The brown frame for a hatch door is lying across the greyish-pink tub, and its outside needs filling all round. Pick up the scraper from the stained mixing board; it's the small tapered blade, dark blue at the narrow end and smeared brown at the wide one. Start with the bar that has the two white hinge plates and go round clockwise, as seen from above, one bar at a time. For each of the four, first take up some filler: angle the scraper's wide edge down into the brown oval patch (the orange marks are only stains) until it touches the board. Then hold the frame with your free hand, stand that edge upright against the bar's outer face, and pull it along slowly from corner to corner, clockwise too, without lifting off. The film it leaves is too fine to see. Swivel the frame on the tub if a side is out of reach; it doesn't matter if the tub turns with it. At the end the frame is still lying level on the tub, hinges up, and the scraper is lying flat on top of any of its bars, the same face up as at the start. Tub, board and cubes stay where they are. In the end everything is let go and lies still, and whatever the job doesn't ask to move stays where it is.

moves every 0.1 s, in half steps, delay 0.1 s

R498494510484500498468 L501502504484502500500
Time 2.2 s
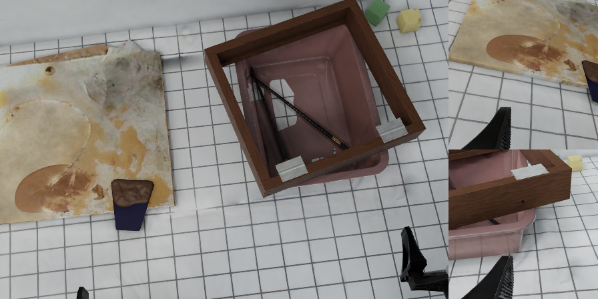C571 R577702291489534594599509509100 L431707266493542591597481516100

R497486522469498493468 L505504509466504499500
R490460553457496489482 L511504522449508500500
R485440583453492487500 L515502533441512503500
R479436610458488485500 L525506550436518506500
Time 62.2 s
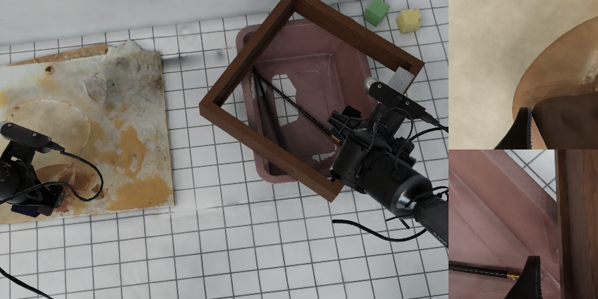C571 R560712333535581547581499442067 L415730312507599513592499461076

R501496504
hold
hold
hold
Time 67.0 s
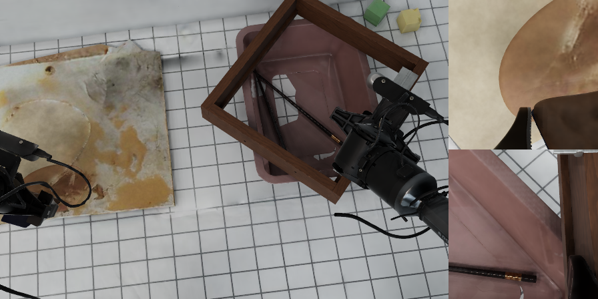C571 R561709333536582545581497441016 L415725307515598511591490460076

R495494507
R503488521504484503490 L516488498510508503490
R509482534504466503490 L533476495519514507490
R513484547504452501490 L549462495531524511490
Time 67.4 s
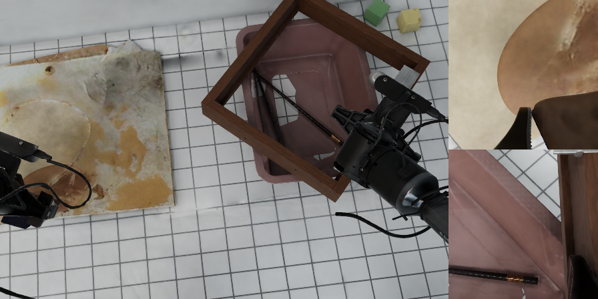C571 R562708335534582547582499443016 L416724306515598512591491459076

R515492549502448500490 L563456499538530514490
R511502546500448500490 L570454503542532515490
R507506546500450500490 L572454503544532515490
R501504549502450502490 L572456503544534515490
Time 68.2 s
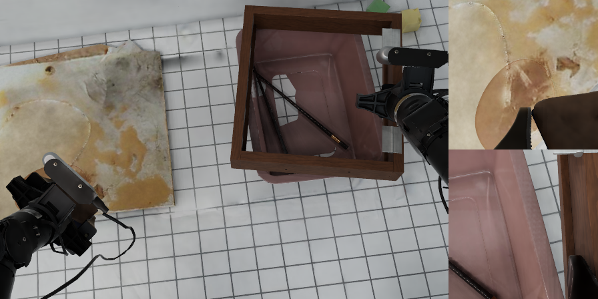C571 R567706349505582557600495497016 L439709302511587548567529432076

R478500563505452507490 L581466498541536510490
R476498563507452507490 L585472499541538510490
R476496561507454509490 L587474497539538510490
R475498559505456509490 L592478496539540508490
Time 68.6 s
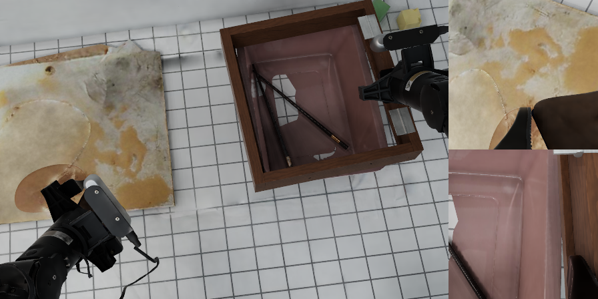C571 R565706357490583556597496522016 L451705301518578560551545427076

R473500555503456507490 L594478496537540508490
R470504548501456506490 L598480495537542510490
R467508544497456508490 L600482493537540510490
R462508539497456508490 L602482491537540508490
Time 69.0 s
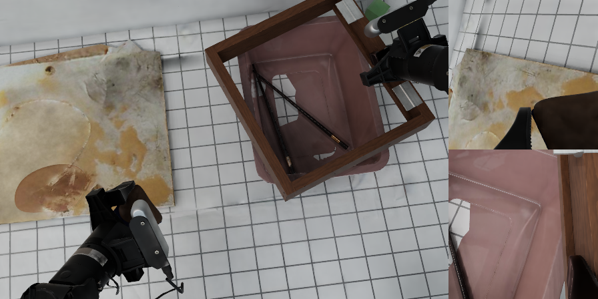C571 R561705367474581552586495551016 L469702299532565568529562427076

R458508536495456509490 L604484492537540510490
R455508532495456509490 L611488491537540512490
R451510527493456509490 L613488489539540512490
R448510522492454511490 L613488489539536510490
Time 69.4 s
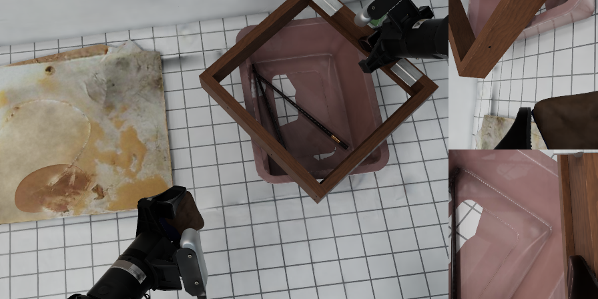C571 R557705373464582546572493569016 L484700296545556570510575434076

R445510518492454511490 L615488489539532508490
R457510506490468511490 L617484488543530507490
R469510493490484513490 L619478490544528505490
R478508486490494513490 L620478496546524503490
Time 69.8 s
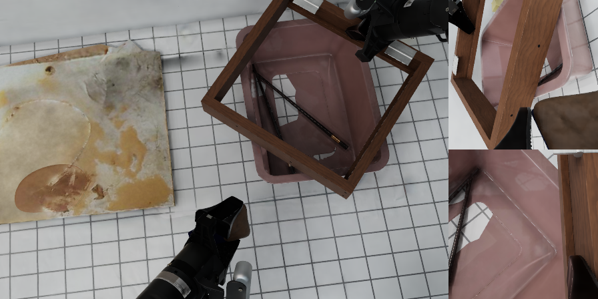C571 R552705378456582536555493583016 L506700293558543569491588453076

R480508487490498513490 L621480500546520503490
R479522489492498513490 L617494514548512503490
R479538489492498513490 L613504525550506504490
R496546489492498511490 L605516542550500504490
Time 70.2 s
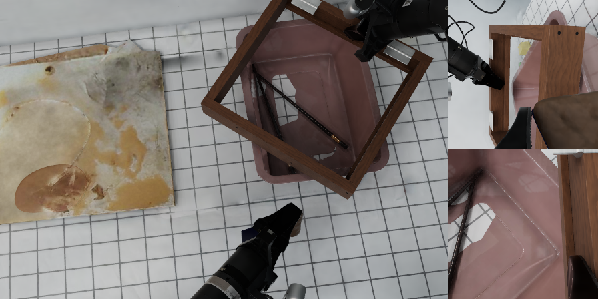C571 R551706377454582535555495584016 L526701293564529571483596476076

R511550492493500509490 L597522551550494504490
R513536494495502509490 L563512538536494501490
R509526497497500506490 L529500521522496499490
R504520499 L507490507510496498490
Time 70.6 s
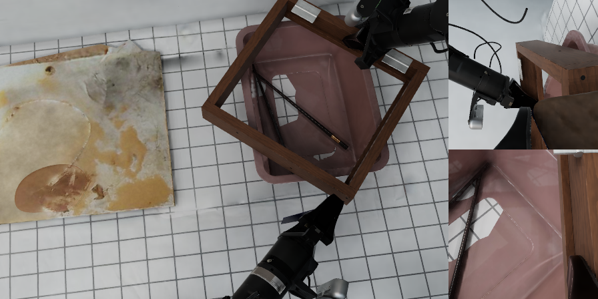C571 R552710376452581533556499583016 L537705300563518576480598494076

R502518498 L504488503507498497490
R502518498 L504490503507498497490
R502518498 L504490501507498497490
R502516498 L502492500
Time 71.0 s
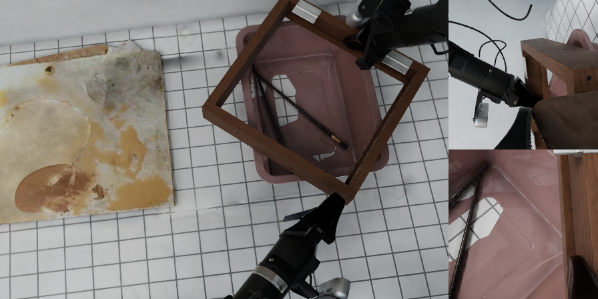C571 R552711376452581533556499583016 L538705300563516576481598495076

R500512500 L502496500
R498510500
R498510500
R500508500
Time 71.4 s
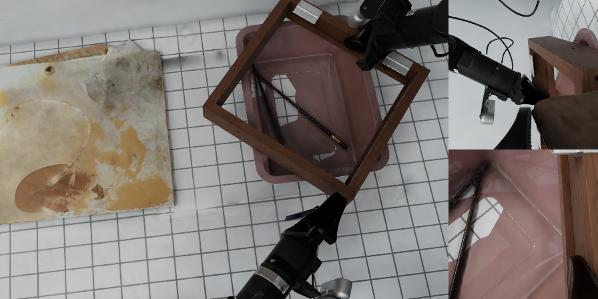C571 R553711376451580533556500583016 L538704300562514577482598497076

R500508500
R500508500
R500508500
R500506500
R500506500
R500506500
R500506500
R500506500
R500504500
R500504500
R500504500
R500504500
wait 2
L503500505
L507502507
L511504510
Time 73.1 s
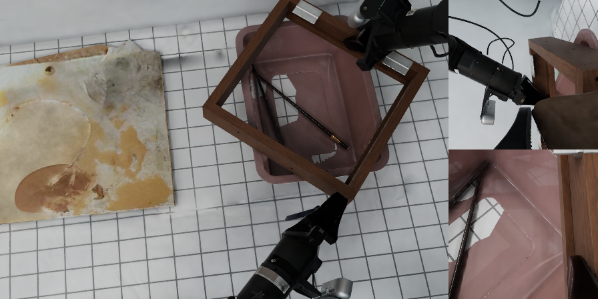C571 R552711376450580533556500583016 L538704300562514577482598497076

L510504512500502502490
L510506512
L508508513
L507508509
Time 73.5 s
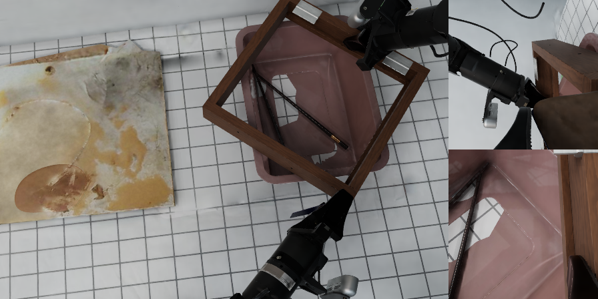C571 R552711376450580533556500583016 L541703302562513577483598498076

L505508509497502506490
L505508507497502506490
L503508507
L503508507
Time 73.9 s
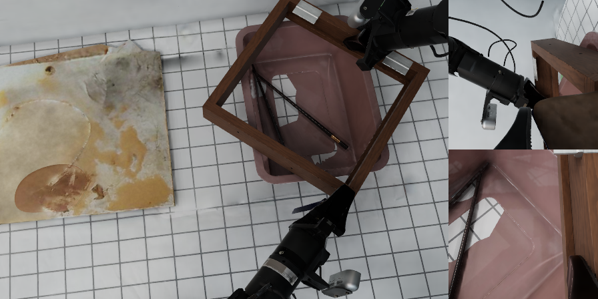C571 R552711376450580533556500583016 L541703303562514577482598497076

L503508507
L503508507
L500500500500500500490
hold
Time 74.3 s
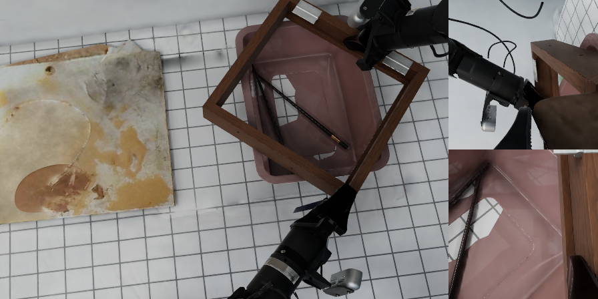C571 R552711376450580533555500583016 L542703303562514577482598497076

hold
hold
L499500504
L501502504
L501502506
L500500500
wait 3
L495500503
L491500507500502502490
L484498514
L477498517
L470498522
L466496525
L466496527
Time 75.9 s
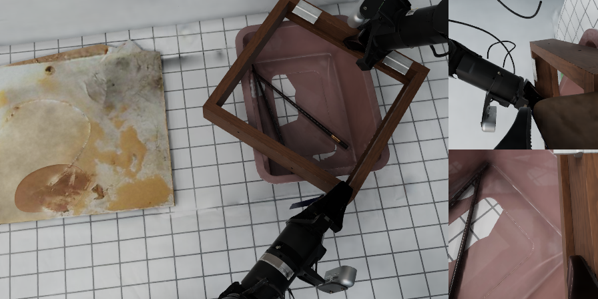C571 R552711376450580533555500583016 L539704305564514576480598498076

L465494529
L465494529
L463492531
L461492532
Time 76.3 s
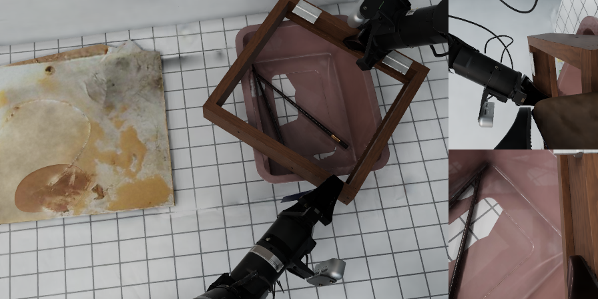C571 R552711377450580534555499583016 L536704307565515575480598498076

L460490534
L458490534
R501502496 L460490536
L458490538
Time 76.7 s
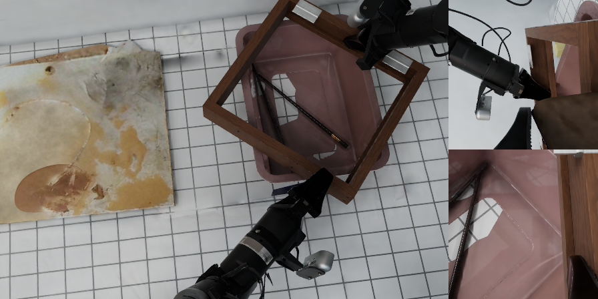C571 R552711377450580534556499583016 L533704310565516574479598497076

R499502496 L458490538
R499502496 L452488537500494498490
R499502496 L450488537500494498490
R501502494 L454488537500494498490
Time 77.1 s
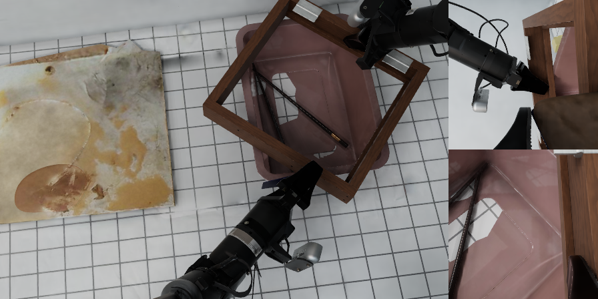C571 R553711377451580535556499583016 L528704314565516574479598497076

R501502494 L460488536500494498490
R499502494 L464488539
R499502494 L457488540500494498490
R497502493 L451488543501492496490
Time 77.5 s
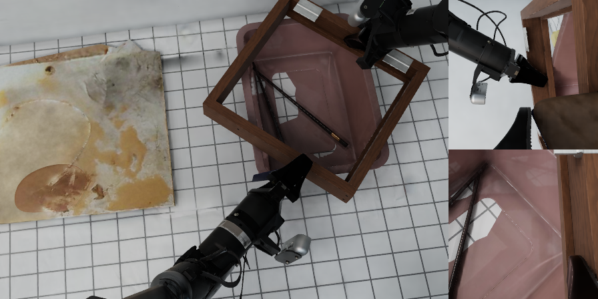C571 R553711377451580535557499582016 L525704316567517573478598498076

R499502494 L449488543501490496490
R497502491 L448486539501490496490
R497502491 L448486537501490496490
R497500493 L452486537499492494490
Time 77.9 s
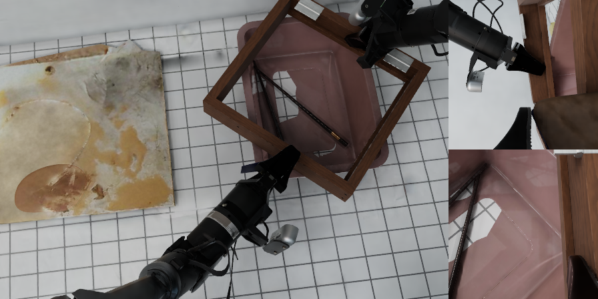C571 R553711378451580536557498582016 L520705320565517574478597497076

R497500493 L454486533501494494490
R497500493 L457486530501494494490
R497500493 L457486528501494496490
R497500491 L458486526501496496490
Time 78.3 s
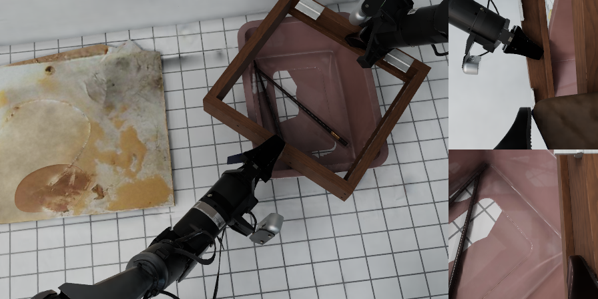C571 R553711378451580536558499582016 L515704324564517575478598497076

R495500491 L460486526
R495500493 L464488523
R497500493 L473488520
R497500493 L479486521
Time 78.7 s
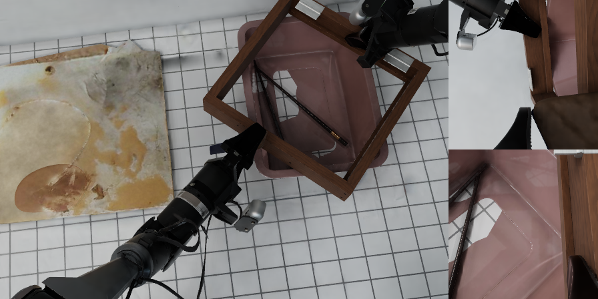C571 R553711378451580536558499582016 L508704328562517576479598496076

R497500493 L480486523
R497500493 L478488523
R497500493 L474490526
R497500493 L467490531501496496490
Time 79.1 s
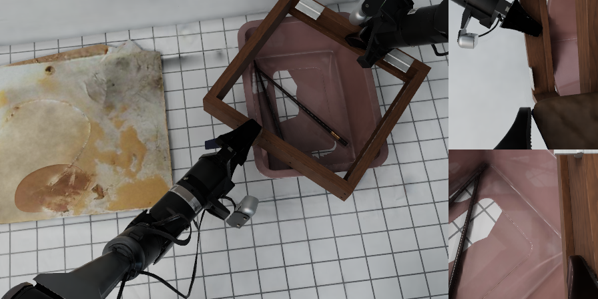C571 R553711378451580536558499582016 L507704329565517574478598497076

R497502493 L463490533501494496490
R497500493 L461490532501494496490
R497500493 L459492532501494496490
R495502493 L461492530
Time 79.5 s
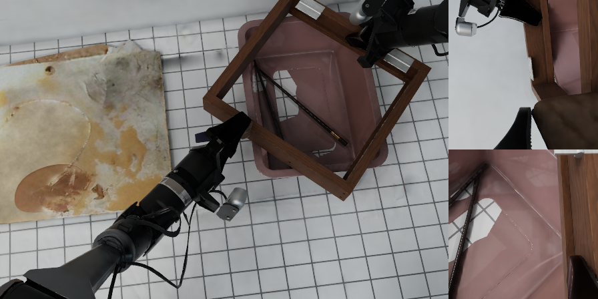C571 R554711378451580536558499581016 L503704333564516575479598497076

R495500493 L464492527
R497500493 L466494525
R497500495 L468494525
R497500495 L469496528
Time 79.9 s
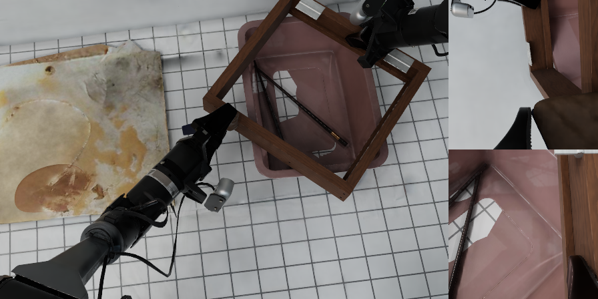C571 R554711378451580536558499582016 L498704336563516576479598497076

R497500495 L471496530
R497500495 L469494532
R497500495 L463494533
R495500495 L456494534501494496490
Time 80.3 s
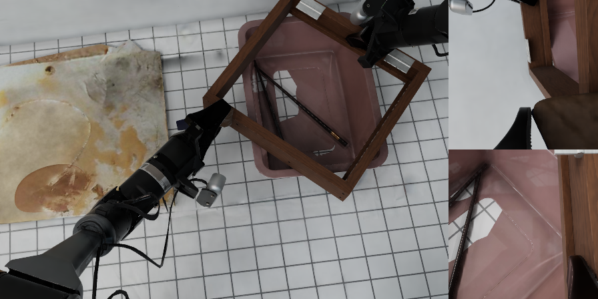C571 R554711378451580536558499581016 L495704338565516574479598497076

R495500495 L453494531501494496490
R495500495 L459494530
R494502497 L467494529
R496500497 L472494526
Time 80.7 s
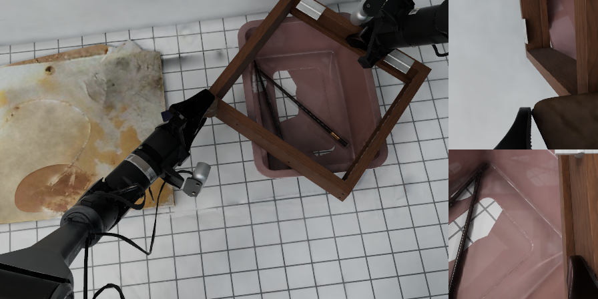C571 R554711378451580535558499581016 L489704342564516575480598496076

R496500497 L467492527
R496500497 L462492523
R496500497 L461492514502494498490
R496500497 L466492509
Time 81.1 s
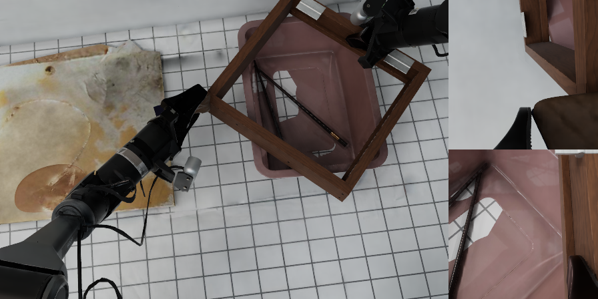C571 R554711377451580535558499582016 L486705345564516575480598497076

L475494504
L477496505
R507500509500506500490 L481496505
R508500511502508500490 L483496507
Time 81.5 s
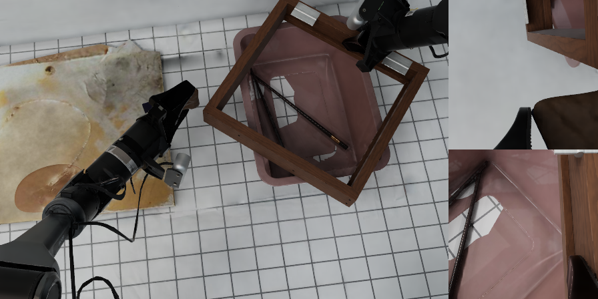C571 R552711376450580532554499584016 L481704346563515576480598497076

R508500511502508500490 L487498508
R508500511502508500490 L487500508
R508500511500508500490 L487500508
R509500509500508500490 L487500508
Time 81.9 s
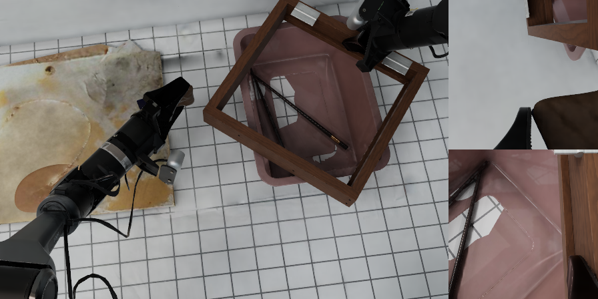C571 R552711376450580532554499584016 L479704347563515576480598498076

R507500509502506502490 L489500504
R507500509502506502490 L495502503
R507500507 L499500506
R505500507 L503500507
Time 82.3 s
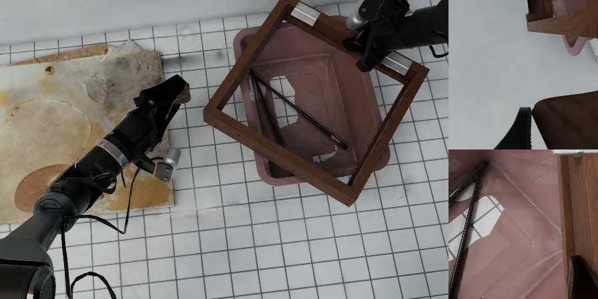C571 R552711376450580532554500584016 L478704348563515576480598498076

R503500507 L500500500500500500490
R501500506 L500500500
R501500504
R501500504
R503500505
R503500505
R503500505
R503500505
R503500505
R503500505
R503500505
R503500505
R503500505
R503500505
R503500505
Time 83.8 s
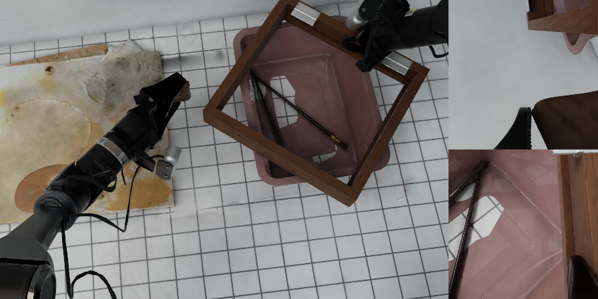C571 R552711376450580532554500584016 L478703349563515576480598498076

R503500505500504500540 L486502484490490500490
R503500505500504500540 L475504468478482501490
R501458504502504500540 L455508453465468501490
R498414500502502502524 L439512446460460500490
R498386486494518501509 L427518448456454497490
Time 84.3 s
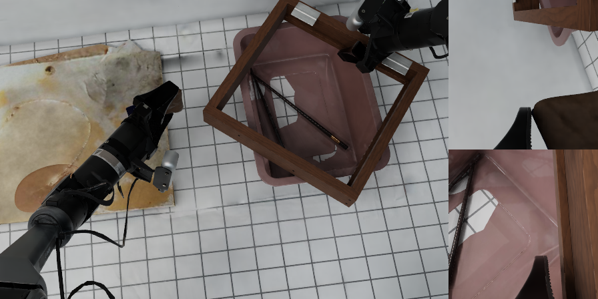C571 R553712376452582533556499583062 L474704343554525580479596484076

R501378466486534498500 L418522453456452495490
R506408450479552495500 L416524457457450493490
R505438440475560492500 L413526458457450491490
R508464436475568490500 L413528458459448490490
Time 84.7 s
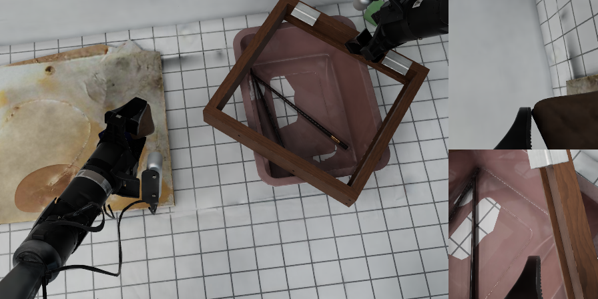C571 R555700372462586533571504570067 L461706336533544584487590458076

R510476433477570490500 L413528458459448488490
R514476433483572489500 L413528458460448486490
R516474436492574489500 L413528458460448484490
R518472438500576488500 L415526461462446482490
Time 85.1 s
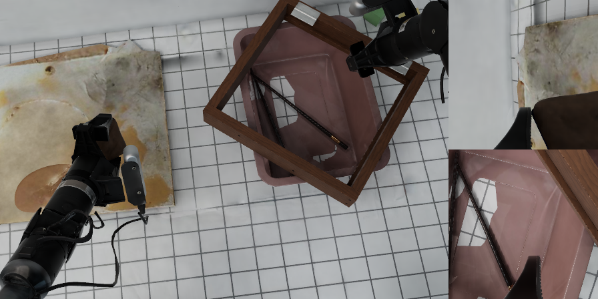C571 R557701361483594530593506537067 L448709329513561578507578438076

R518472438506576489500 L417522463465446480490
R518472436514576490500 L420516466467446479490
R518472434520576491500 L424514466467448477490
R518472432529574492500 L428516467469450477490
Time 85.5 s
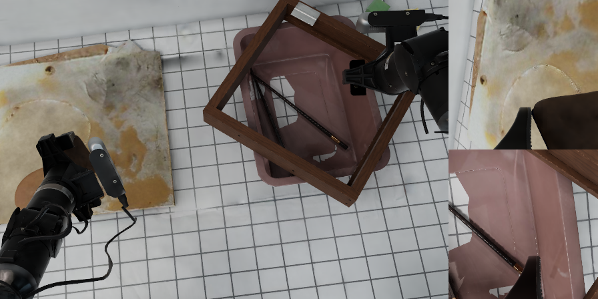C571 R560701349505595531600495496067 L435713322498575566534563430076

R520472432537572494500 L430516467469450477490
R521474430547568497500 L434518468469450475490
R521474428552564502500 L438522468468450473490
R513496453540542504500 L450534472464452470490
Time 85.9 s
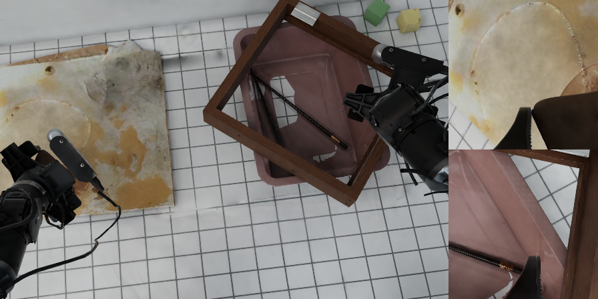C571 R564701334529586543589493454067 L423715317491587549563543436076

R507518481525522506500 L458542473462454470490
R500536500514508504500 L469552477460456468490
R497546504510504503500 L477556480459458465490
R497542506506504503500 L488564486457462463490
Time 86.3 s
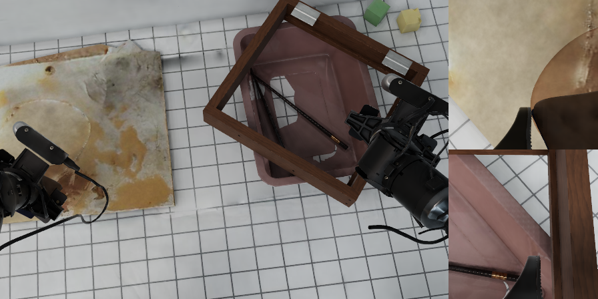C571 R565706331532582548584498446067 L417721314495595531581522446076

R497534506504504503500 L496568489455464463490
R495512505504502503500 L501548492469476475490
R497498506 L501526492482488485490
R497490504 L501510494493496493490
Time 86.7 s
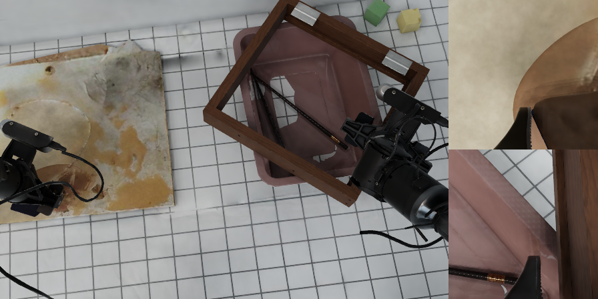C571 R565713331532582548584498446067 L416730313507599513591499459076

R497490504 L501506496
R497490504 L501506496
R497488504 L501506496
R497490504 L499504496
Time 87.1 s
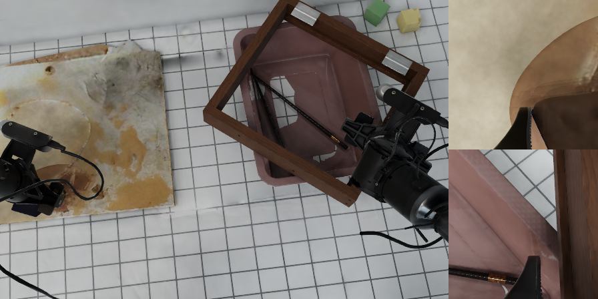C571 R565713331532582548584499446067 L416730312508599512592497460076

R497490504
R497490504
R499492504
R500494502
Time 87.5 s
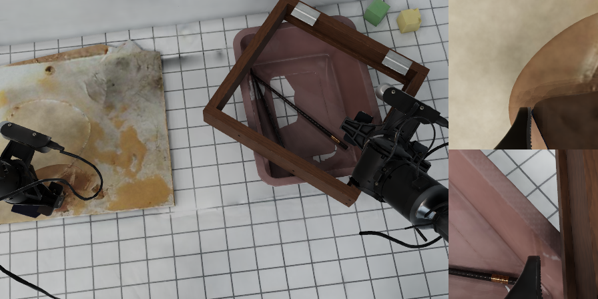C571 R565712332532581549584500446067 L416730312509599511592496461076

R502496500
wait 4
L502506498
L503510494
L503514496
L503518494
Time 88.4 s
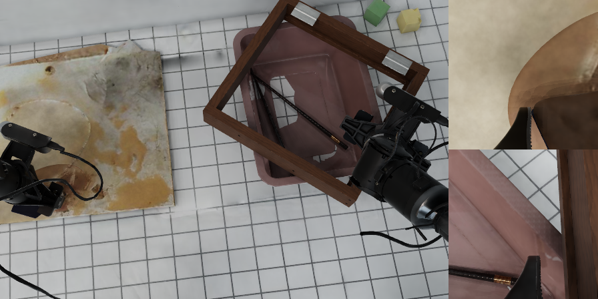C571 R565712332532581549584500446067 L416731311509599510592495460076

L503518496
L502518500
L500516500
L500514500
